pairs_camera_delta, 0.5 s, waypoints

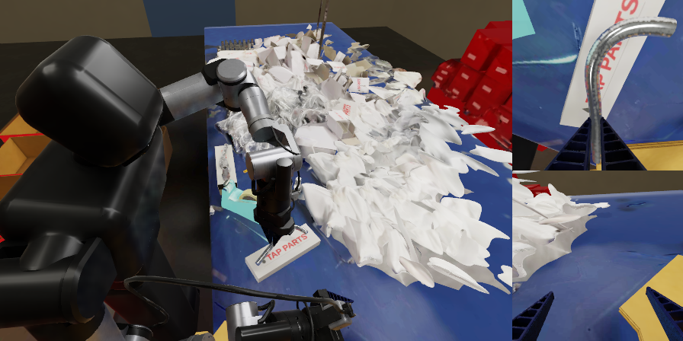R 240 356 595, 94 6 34, 21 68 -70, 103. L 49 209 759, 5 80 60, 79 33 -51, 12. Camera 778, 1 -72 -70

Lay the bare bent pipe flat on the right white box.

L: position x=+1 y=+18 z=+19 rotation rx=+0.1 ry=+1.4 rz=+0.8 grip=-12
